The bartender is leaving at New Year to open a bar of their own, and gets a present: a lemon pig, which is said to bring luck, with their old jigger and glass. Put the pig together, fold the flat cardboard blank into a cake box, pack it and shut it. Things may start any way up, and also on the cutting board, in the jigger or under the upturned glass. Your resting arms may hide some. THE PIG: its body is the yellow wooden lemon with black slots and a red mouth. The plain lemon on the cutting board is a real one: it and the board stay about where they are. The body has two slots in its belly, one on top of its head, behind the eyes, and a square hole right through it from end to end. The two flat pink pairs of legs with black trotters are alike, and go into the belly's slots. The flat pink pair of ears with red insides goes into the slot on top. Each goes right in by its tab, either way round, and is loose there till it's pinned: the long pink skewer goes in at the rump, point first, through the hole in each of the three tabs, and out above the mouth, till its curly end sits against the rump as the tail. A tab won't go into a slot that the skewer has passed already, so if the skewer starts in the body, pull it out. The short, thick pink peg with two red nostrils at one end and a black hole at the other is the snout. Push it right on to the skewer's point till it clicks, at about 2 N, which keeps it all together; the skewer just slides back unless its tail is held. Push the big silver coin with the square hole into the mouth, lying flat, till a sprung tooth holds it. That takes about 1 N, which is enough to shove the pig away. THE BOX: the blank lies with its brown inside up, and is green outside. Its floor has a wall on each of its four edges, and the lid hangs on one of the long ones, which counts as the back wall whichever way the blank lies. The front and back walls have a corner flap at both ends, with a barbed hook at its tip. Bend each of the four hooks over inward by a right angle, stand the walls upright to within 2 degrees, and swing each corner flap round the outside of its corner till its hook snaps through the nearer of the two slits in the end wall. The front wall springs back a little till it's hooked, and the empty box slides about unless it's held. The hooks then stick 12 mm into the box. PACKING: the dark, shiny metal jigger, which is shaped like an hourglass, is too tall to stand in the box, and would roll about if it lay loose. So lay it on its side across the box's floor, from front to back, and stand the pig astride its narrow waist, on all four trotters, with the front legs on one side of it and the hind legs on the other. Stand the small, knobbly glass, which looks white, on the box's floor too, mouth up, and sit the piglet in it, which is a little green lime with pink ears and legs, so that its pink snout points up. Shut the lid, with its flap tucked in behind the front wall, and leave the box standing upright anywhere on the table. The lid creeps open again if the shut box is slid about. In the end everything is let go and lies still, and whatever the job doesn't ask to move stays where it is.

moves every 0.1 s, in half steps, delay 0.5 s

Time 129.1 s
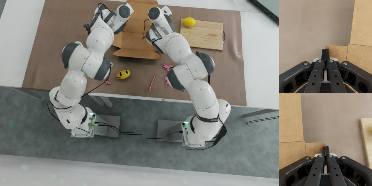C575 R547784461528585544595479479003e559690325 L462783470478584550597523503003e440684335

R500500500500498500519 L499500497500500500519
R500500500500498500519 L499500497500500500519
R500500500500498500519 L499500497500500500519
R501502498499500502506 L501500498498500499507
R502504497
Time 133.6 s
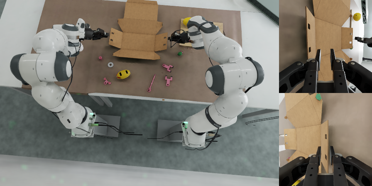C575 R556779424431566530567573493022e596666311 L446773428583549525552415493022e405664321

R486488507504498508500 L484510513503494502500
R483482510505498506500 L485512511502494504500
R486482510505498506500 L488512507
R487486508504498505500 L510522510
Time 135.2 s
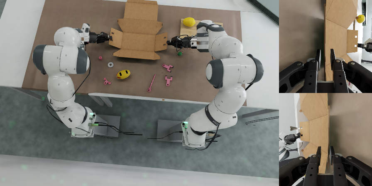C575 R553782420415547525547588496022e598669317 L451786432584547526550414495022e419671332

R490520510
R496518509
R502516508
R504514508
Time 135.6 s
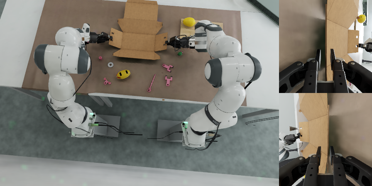C575 R550784420415547525547588496022e597670319 L451787432584548526551414495022e420672333

R504512508
R503510507
R499508504
R501504503
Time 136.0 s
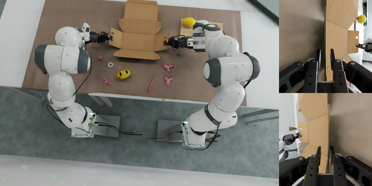C575 R548785421415547525547588496022e596671320 L451786433584548526551414495022e420672333

hold
hold
hold
hold
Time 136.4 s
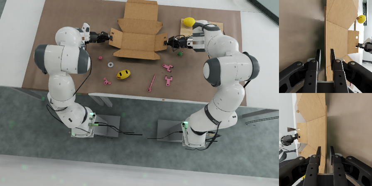C575 R549786422416548526549587495022e596671320 L451786433584548526551414495022e420672333

hold
R502498501 L501500498499500497500
R502498501498500499478 L501500498499500497478
R502498501498500499478 L501500498499500497478
R502498501498500499480 L501500498499500497480
L501500498499500497495
hold
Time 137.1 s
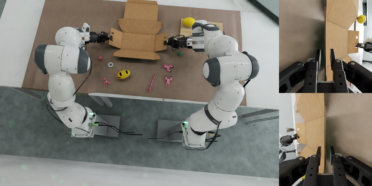C575 R549787422416548526549587495022e596672321 L451786433584548526551414495022e420672333

hold
hold
hold
hold
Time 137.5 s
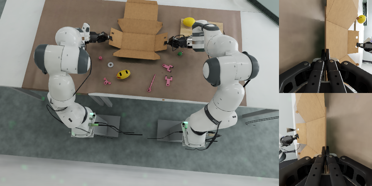C575 R549787422416549526549587495004e596672321 L451786433584548526551414495004e420672333

hold
hold
R496490499499500484497 L510490500501500516496
R488482499498500467497 L516480499503500531496
R479472498497500454497 L522472496504500547496
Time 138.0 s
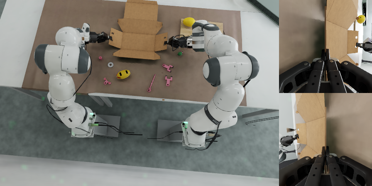C575 R549787423416549526549587495004e596672321 L451786433584547526550414495004e420672333

R470464494497500447496 L527462492505502557496
R466466489497500447496 L530462489507502558496
R465468488496500449496 L530466484507502558496
R462472488497498452496 L532470485506502555496
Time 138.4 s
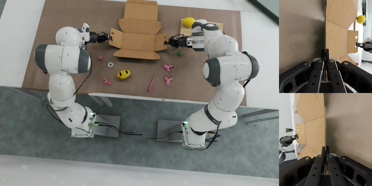C575 R549787423418552525552585494004e596671320 L451786433583548526551414495004e419671332

R462476488497498452496 L533472484507502553496
R461478490497498452496 L535476485507502553496
R461480490496498453496 L536480483508502552496
R460484492496498453497 L537484484508502552496
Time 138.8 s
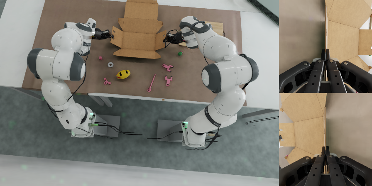C575 R546782425436573524573568492004e592668314 L454782434568568528572431494004e416666323

R458486493496496453497 L538486483509502550496
R468492493495496468497 L528492483508502534496
R471500492494496469497 L526496484509502530496
R475508495491496470497 L525498485507502529496
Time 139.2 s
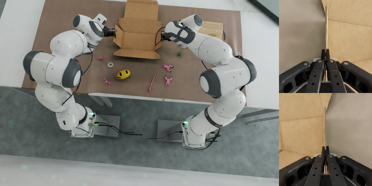C575 R542779425458588522589544490004e589666310 L459779434546584528588454493004e414664318

R475512495491498467497 L528498488509504530496
R481514496493498476497 L524500490506504523496
R484516499491498477497 L526502494504504522496
R484514499491498477497 L528502495505504525496
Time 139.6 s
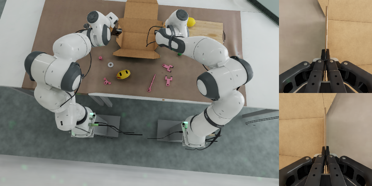C575 R537775425479595522597524490004e585666308 L463777433525592530597477492004e416664315

R481512499492498473497 L532502495505504528496
R479512498492498473497 L532504495506504531496
R484512499493498478497 L529504496505504525496
R489514498493498486497 L524504497504504519496
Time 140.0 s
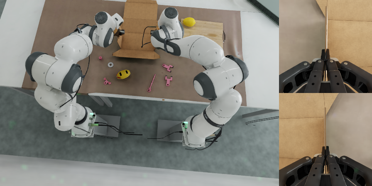C575 R534775424492598520599511490004e582668310 L465776431514594532599488492004e417664314

R494512498494498491497 L519504496505504513496
R496510495496498495497 L515504496506504509496
R496508495496498495497 L515504496504504508496
R497506493 L512504496505504506496
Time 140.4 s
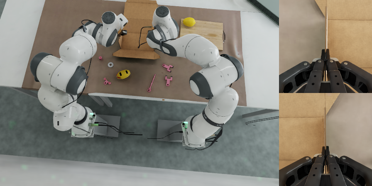C575 R531775425502598519599500490004e579670311 L467776431504594533600498492004e421665313

R497506493 L512504496505504506496
R497506493 L512504496505504506496
R497506493 L512504496505504506496
R499506494 L512504496505504506496
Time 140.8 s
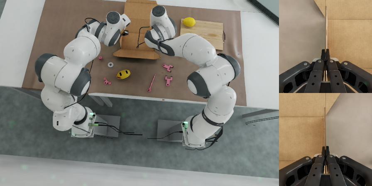C575 R531776425505598518599496490004e577671313 L468776431500595533600503492004e424665313

R501504496 L512504496504504505496
R501502496 L512504496504502505496
R501502496 L512504496
R501502496 L509504497
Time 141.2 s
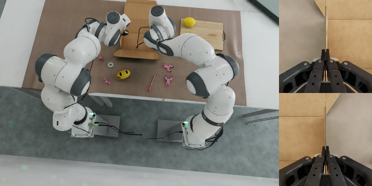C575 R530776425507598517599495490004e576671313 L468776431500594533600503491004e424665313

R501502496 L509504497
R501502496 L509504497
R501502496 L509504497
R501502496 L509504497
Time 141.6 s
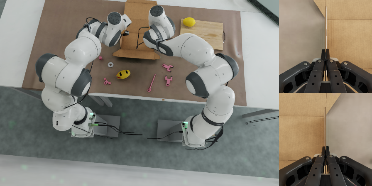C575 R530776425507598517599494490004e575672313 L468776431499594534599505491004e425666312

R501502496 L509504497
R501502496 L509504497
R501502496 L509504497
R501502496 L509504497
R501502496500500500516 L509504497502502501521
R501502496500500500516 L509504497502502501521
R501502496500500500516 L509504497502502501521
R503498502 L508500498503502499509
R509494508 L508496503
R509494511 L504492505
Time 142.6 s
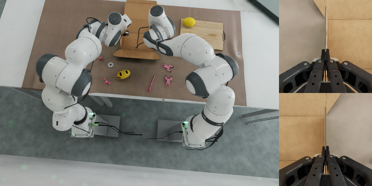C575 R530776425507598517599494490004e575672313 L468776431498594534599505491004e426666312

R509494511 L501492506
R508494510 L501492503
R504494508 L499494502
R501494506 L497496501
